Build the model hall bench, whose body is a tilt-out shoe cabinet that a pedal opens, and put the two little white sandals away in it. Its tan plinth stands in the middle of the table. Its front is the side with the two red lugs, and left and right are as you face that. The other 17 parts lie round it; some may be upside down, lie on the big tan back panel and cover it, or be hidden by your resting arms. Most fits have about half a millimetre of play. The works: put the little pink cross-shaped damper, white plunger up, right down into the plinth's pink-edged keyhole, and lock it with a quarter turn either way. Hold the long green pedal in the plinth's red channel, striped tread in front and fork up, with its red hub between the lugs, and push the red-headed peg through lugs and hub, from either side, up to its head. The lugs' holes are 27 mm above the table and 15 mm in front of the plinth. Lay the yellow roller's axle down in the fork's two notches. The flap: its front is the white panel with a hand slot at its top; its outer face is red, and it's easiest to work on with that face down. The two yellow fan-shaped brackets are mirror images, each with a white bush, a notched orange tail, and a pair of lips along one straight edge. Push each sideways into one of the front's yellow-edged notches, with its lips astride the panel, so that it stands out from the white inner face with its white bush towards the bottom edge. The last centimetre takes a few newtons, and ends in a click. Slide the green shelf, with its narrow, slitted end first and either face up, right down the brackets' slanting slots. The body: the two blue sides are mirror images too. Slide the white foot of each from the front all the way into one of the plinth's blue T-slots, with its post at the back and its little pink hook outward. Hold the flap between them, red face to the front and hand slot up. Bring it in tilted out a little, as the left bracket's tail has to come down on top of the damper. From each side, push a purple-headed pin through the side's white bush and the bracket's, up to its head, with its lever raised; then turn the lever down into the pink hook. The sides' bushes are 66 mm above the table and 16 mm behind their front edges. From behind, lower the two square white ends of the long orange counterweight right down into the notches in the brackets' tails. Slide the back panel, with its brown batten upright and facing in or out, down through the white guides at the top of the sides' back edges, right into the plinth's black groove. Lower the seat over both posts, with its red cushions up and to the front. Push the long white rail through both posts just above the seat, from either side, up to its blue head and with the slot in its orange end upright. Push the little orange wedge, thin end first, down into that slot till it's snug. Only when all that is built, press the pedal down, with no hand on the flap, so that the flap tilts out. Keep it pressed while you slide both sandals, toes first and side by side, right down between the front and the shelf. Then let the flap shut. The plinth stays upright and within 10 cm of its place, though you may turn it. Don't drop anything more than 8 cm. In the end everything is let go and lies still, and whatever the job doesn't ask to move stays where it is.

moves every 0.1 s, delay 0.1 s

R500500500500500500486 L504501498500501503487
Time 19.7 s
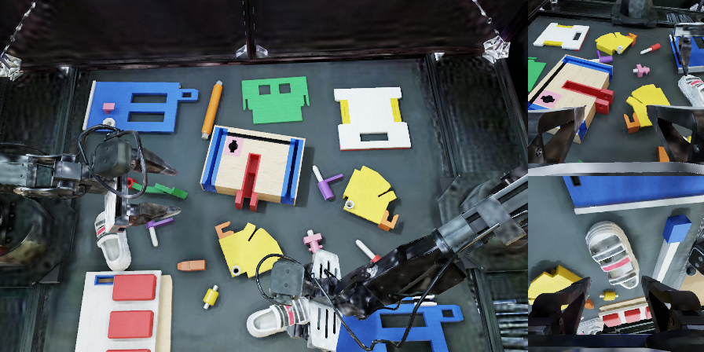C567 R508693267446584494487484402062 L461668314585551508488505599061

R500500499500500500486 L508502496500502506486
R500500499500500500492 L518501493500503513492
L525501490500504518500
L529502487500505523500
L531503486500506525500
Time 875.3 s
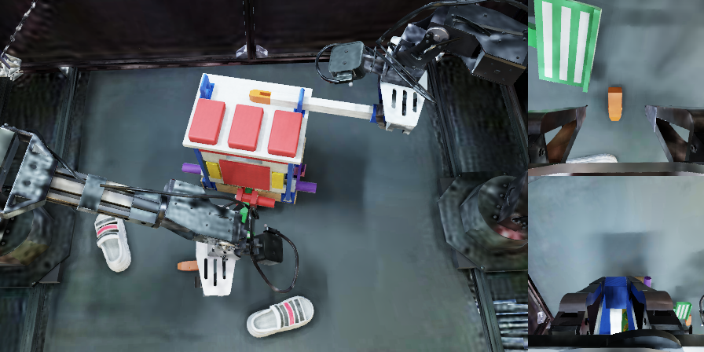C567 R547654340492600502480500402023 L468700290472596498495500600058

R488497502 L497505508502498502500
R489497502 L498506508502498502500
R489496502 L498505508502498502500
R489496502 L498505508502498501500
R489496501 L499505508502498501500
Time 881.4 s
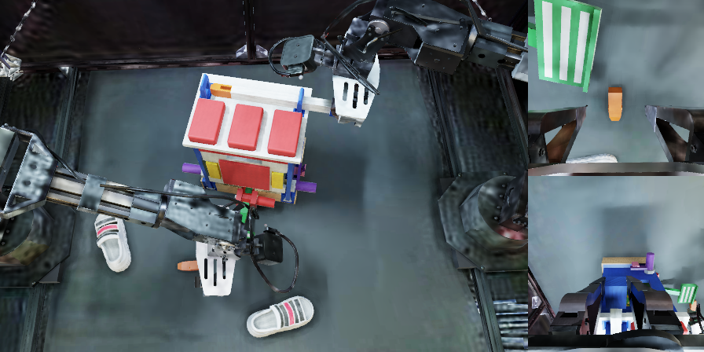C567 R531654343492600502480500402023 L468700290472596499495500600058

R492494499 L498506508502498502500
R490494499 L497506508502498502500
R491493499 L498505508502498502500
R492494499 L498506508503498502500
R495496500 L499505508502498501500
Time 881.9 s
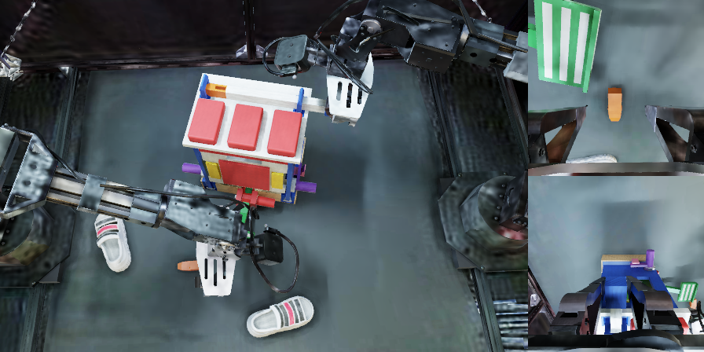C567 R529654344492600502481500402023 L468700290473596498495500600058

R499497501501501501490 L499505508502498501500
R500497500 L498505508502498502500
R499497500 L498506508502498502500
R499497500 L499505508502498501500
R499497500 L499505508502498501500
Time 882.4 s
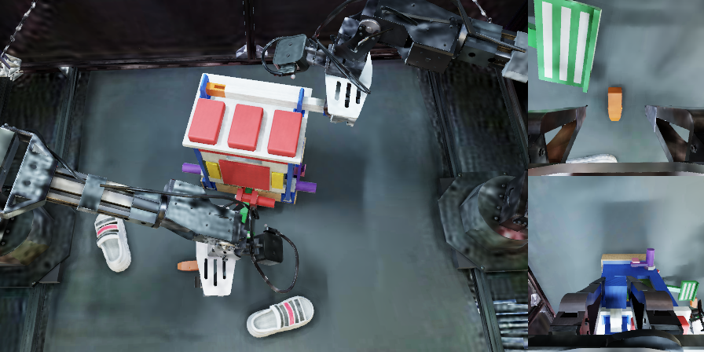C567 R528654344492600502480500402023 L468700290473596499495500600058

R499497500 L498506508502498502500
R499497500 L498506509502498502500
R499497501 L499505508503498501500
R499497500 L499505508502498501500
R499497500 L499505509502498501500
R499497501 L498506508502498502500
R499498500 L498506508502498502500
R499497500 L498505509502498502500
R499497500 L499505508502498501500
R499497500 L499506508502498501500
R499498501 L499506508502498501500
R499498501 L498506508502498502500
R499497500 L498506508502498502500
R499497500 L497506508502498502500
R499498500 L499505509502498501500
R499497501 L498505508503498502500
R500497500 L497506509503498502500
R499498500 L498506509502498502500
R499497500 L499506508502498501500
R500497500 L499505508502498501500
R500497500 L498506508502498502500
R497496501500499502490 L498505508502498502500
R494495501 L498505508502498502500
R492494501 L498506508502498502500
R490495500501498502490 L499506508502498501500
R490495500 L499506508502498501500
R489495500 L498506508502498502500
R489494500 L498505508502498502500
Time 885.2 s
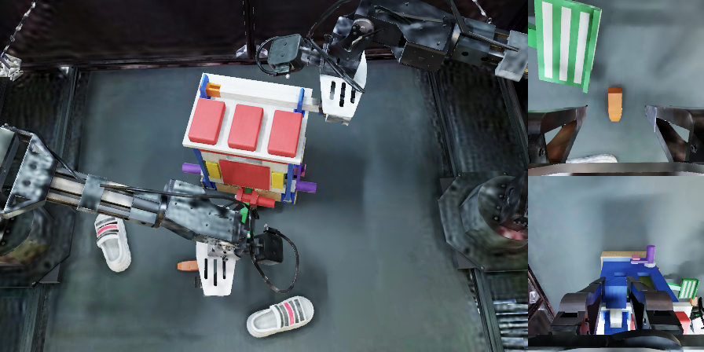C567 R526654344492600502481500402023 L468700290473596498495500600058

R489494500 L498505508502498501500
R488493500 L498505508502498502500
R489494500 L498505508502498502500
R489494500 L498505508502498501500
R489493500 L499505508502498501500
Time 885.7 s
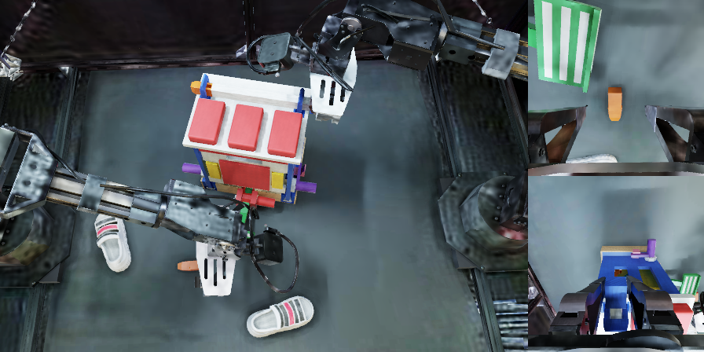C567 R523654345491600502481500402023 L468700290473596498495500600058

R490494499 L498506508502498502500
R490493499 L498505508502498501500
R491493500 L498505508502498502500
R493493499 L498505508502498502500
R496495499 L498505509503498502500
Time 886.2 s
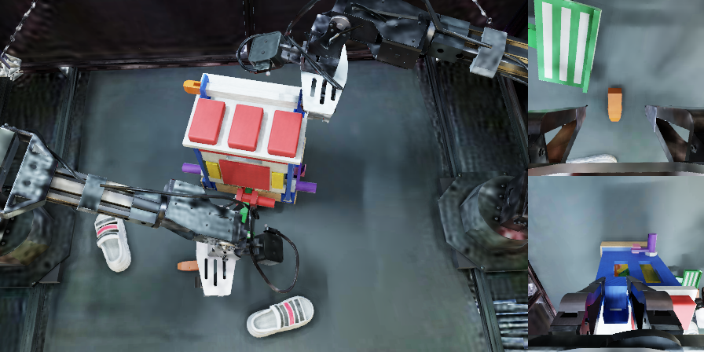C567 R520654346492600502481500402023 L468700290473596498495500600058

R499496500501500501490 L499505508502498501500
R498496499 L499505508
R499496500 L499506508502498501500
R498495500 L498506508502498502500
R498496499 L499505508502498501500
R498496499 L498505508502498501500
R499495500 L498505508502498502500
R498496500 L498505509503498502500
R499496500 L498505508502498502500
R498496499 L499505509502498501500
R499495500 L499506508502498501500
R498495500 L498506508502498502500
R499496500 L498505508502498501500
R499496500 L498505508502498501500
R499496500 L498506508502498502500
R498496500 L498506508502498502500
R498496499 L497506508502498502500
R499495500 L498505508502498502500
R499497499 L498506508503498502500
R498496500 L498506508502498502500
R498496499 L499505508502498501500
R499495500 L498506508502498501500
R498496500 L498505508502498502500
R499496500 L498506508502498502500
R499495501 L499505508502498501500
R498496500 L498506508502498502500
R498496500 L498506508503498502500
R499495500500500501514 L498506509503498502500
R500495500501500501514 L498506508502498501500
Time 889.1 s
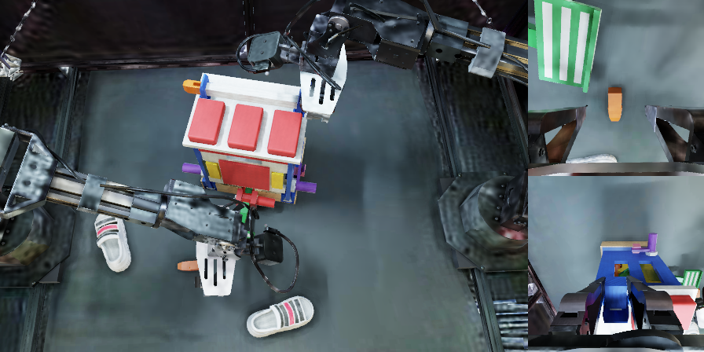C567 R519654346492600502481501402023 L468700290473596498495500600058

R500495500501500501511 L499505508502498501500
R500496499 L498506508502498502500
R501497499 L498505508502498502500
R501496499 L498505508502498502500
R501496499 L499505509502498501500
R500496499 L498506508502498501500
R500496499 L498506508502498502500
R501497499 L498505508502498502500
R501496499 L498505508502498502500
R501497499 L498506509502498501500
R501497499 L498506508502498501500
R501497499 L498506508503498502500
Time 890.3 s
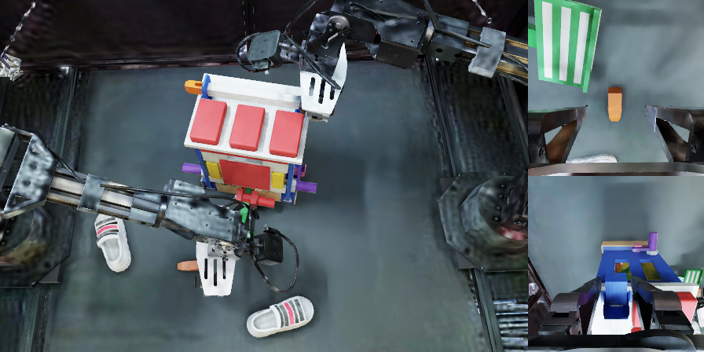C567 R519654346492600503480501402035 L468700290473596498495500600058

R501496499 L497505508502498502500
R500496499 L498505508502498502500
R500496499 L499505508502498501500
R501497499 L498505508502498501500
R500496498 L498505508502498502500
R501497499 L498506508502498502500
R501497499 L497506508502498502500
R500496498 L499505508502498501500
R501496499 L498505508502498501500
R501496499 L498505508503498502500
R501497499 L498505509503498502500
R501497499 L498506509502498502500
R501497499 L498506508502498501500
R500496499 L499505508502498501500
R500491499501499502500 L496503508502499502475
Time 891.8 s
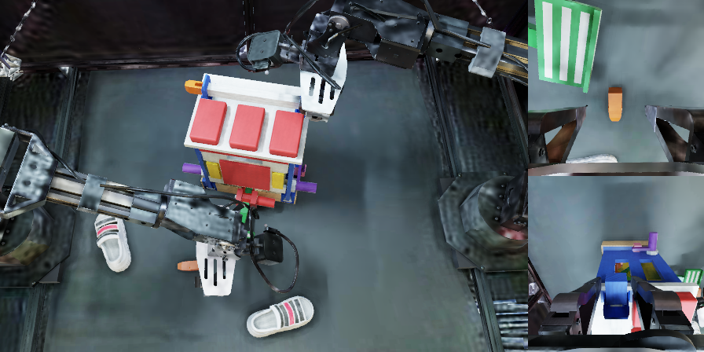C567 R519654346492600503480501402035 L468700290473596499495500600058

R500485498501499503500 L494502508503499502475
R502476495501498503500 L493509508503499502486
R505471492501497503500 L492516508503499502500
R516475483501496504500 L490524507502499502500
R527482474502495505500 L488530507502498502500
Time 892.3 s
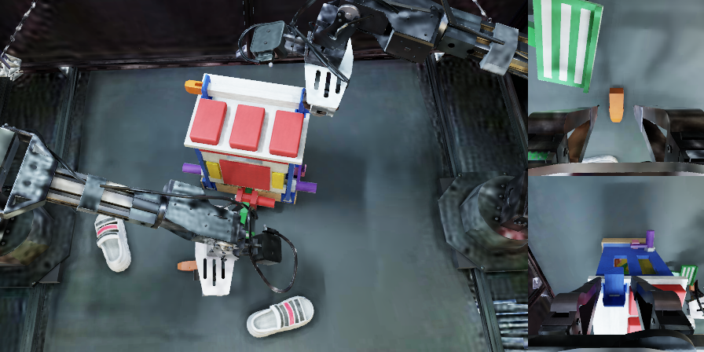C567 R521647344489599504481501402035 L467701290473596499496500600034

R537498465502493504500 L487530507503498503500
R542512461502491503500 L488527507503499503500
R545524458501490503500 L489521507502499503500
R547530458501489503500 L490516507502499503500
R547535456501486503500 L494511507502499502500
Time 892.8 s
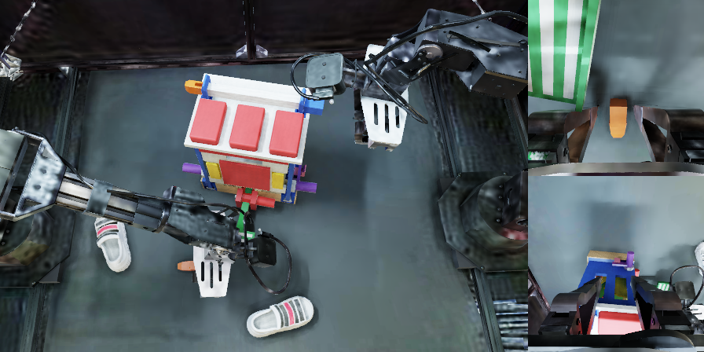C567 R537648329481598505491503400035 L465709291473596499495500600034

R548538456501484504500 L497508506
R546539459501482505500 L496508506502498502500
R543540461501482505500 L496508506502498502500
R532533472501486504500 L496509507502498502500
R522525480500489502500 L496508506502499502500
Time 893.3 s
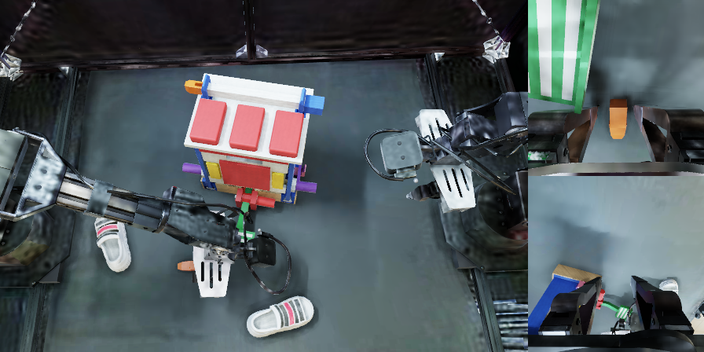C567 R557662312470595501515506401035 L465709291473596499495500600034

R512517492500495500500 L496508506
R506513498500499497500 L496508505
R502509500500500496500 L495508506502499502500
R502508500500500496500 L496508506502498502500
R501507500500500497500 L496508506502499502500
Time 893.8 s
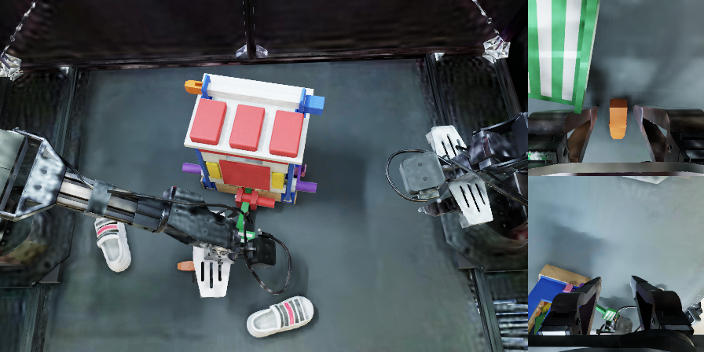C567 R561665309466594499521506402035 L465709291473596499495500600034

R502508500500500496500 L496508506502499502500
R502508500500500496500 L495509506502499502500
R501507500500500497500 L496509506502499502500
R501507500500500497500 L496508506
R502508500500500496500 L495509505502499502500
R501508500500500496500 L496508506502498502500
R502508500500500496500 L496508506
R501507500500500497500 L496507506
R501507500500500497500 L496509506502499502500
R501507500500500497500 L495509506502499502500
R502507500500500496500 L496508506502499502500
R501507500500500497500 L496508505502499502500
R501507500500500497500 L496509506502499502500
R502508500500500496500 L496508506502499502500
R502507499500500497500 L495509506502499502500
R501507499500500497500 L495509507502498502500
R502508499500500496500 L496508506502498502500
R501508500500500496500 L496509506502499502500
R501507500500500497500 L496509506502499502500
R502508500500500496500 L496508506
R501507500500500497500 L496508506502499502500
R501507500500500497500 L496509506502498502500
R502508500500500496500 L496508506502499502465
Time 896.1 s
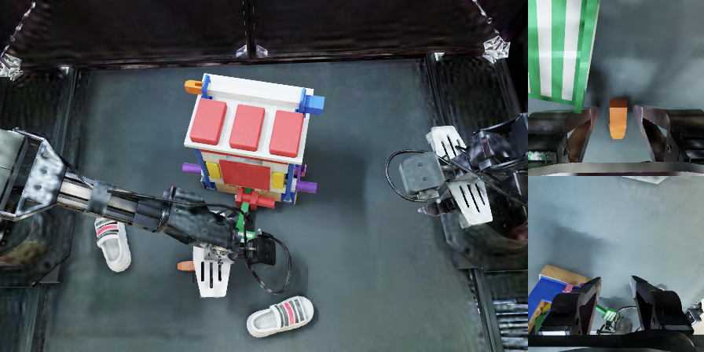C567 R561665309467594499520507402035 L465709291473596499495500600034

R502508500500500496500 L496508505502499502466
R501507500 L495508506502499502479
R502507500500500497500 L496507506502499502485
R502507500500500497500 L495508506502499502485
R501507500500500497500 L496508506502499502485
R501507500500500497500 L496508506502499502490
R501507500500500497500 L495509506502499502490
R501507500500500497500 L495508506502499502490
R501508500500500496500 L495508506502499502490
R502507500500500496500 L496509506502499502490
R501507500500500497500 L495508506502499502490
R501507500500500497500 L495508506502499502490
R501507500500500497500 L496508506502499502490
R501507500500500497500 L495509506502499502490
R501507500500500497500 L495508506502499502490
R502507500500500497500 L496508507502499502490
R501507500500500497500 L496509506502499502490
R501507500500500497500 L496508506502499502490
R501507500500500497500 L495508506502499502490
R502508500500500496500 L495508506502499502490
R501508500500500496500 L495508506502499502490
R502508500500500496500 L495508506502499502490
R502507500500500497500 L496508507502499502490
R501507500500500497500 L496508506502499502490
R502508500500500496500 L495508506502499502490
R501507500500500497500 L495509506502499502490
R501507500500500497500 L495508506502499502490
R502508500500500496500 L495508506502499502490
R502507500500500496500 L495508506502499502490
R501507500500500497500 L495508506502499502490
R502507500500500497500 L496503505502499502490
R501507500500500497500 L496497503503500501490
R501508500500500496500 L489487505505500501490
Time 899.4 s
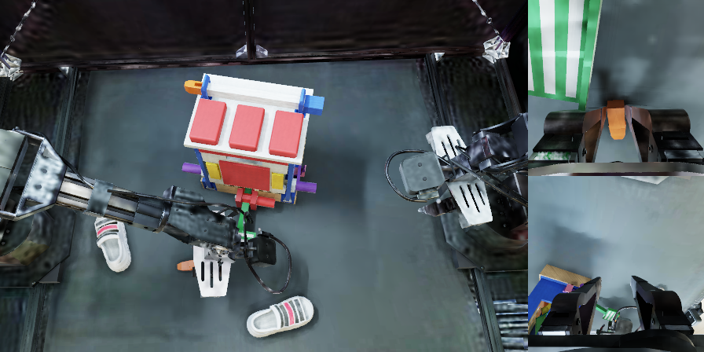C567 R561665309467594499520507402035 L465709291473596499495500600016

R501507500500500497500 L483477506507499501490
R502507500500500497500 L473465512514498497490
R502507500500500497500 L466459518520497493490
R501507500500500497500 L467453527524495487490
R502508500500500496500 L468451535525492483490
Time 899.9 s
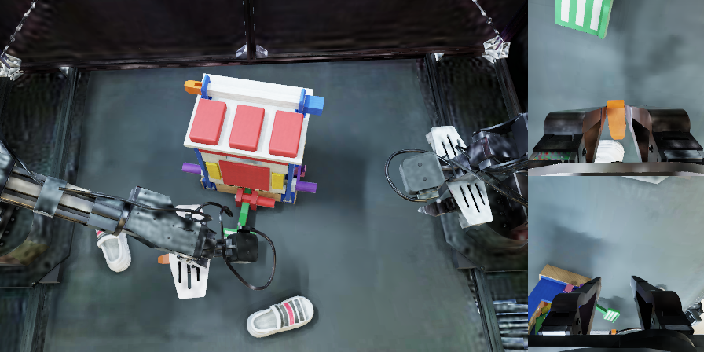C567 R561665309466594499520507402035 L457695293479597514491484598016

R501508500500500496500 L476449545524488477490
R501507500500500497500 L481450549523486474490
R501507500500500497500 L487452553521483472490
R501507500500500497500 L492453554519482471490
R501507500500500497500 L497455554518480471490
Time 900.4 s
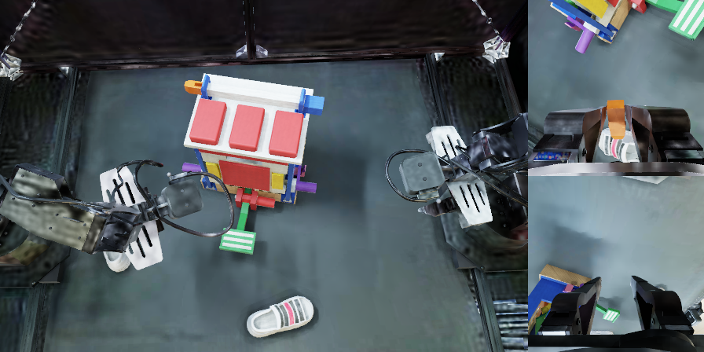C567 R561665309466594499520507402035 L449671309509590542461464585016

R502508500500500496500 L500456554518479471490
R502507500500500496500 L505454555517477471490
R502507500500500497500 L509452556517476471490
R501507500 L515455557518476473490
R501507500500500497500 L520457556518475474490
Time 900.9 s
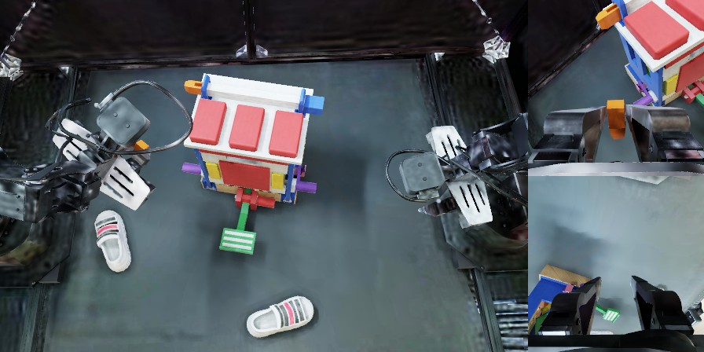C567 R561665309467594499520507402035 L449649329528569567422476557016

R502508500499500496500 L527459557520475476490
R501508499499500496500 L532462557521476477490
R501507500500500497500 L539473551521480481490
R501507500500500497500 L542483544520484485490
R501507501500500497500 L535493530516490491490
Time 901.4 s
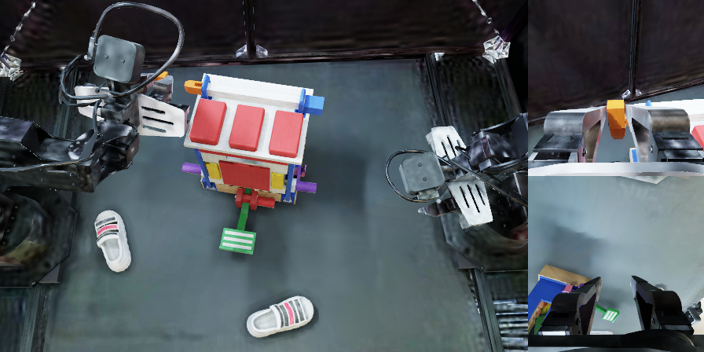C567 R561665308467594499520506402035 L459634349522542588403497525016

R502507501500500496500 L526497521512495495490
R502507500500500497500 L515500512508497499490
R501507500500500497500 L508500508505498500490
R501507501500500497500 L504500506504499501490
R502508501500500496500 L502500507504499500490
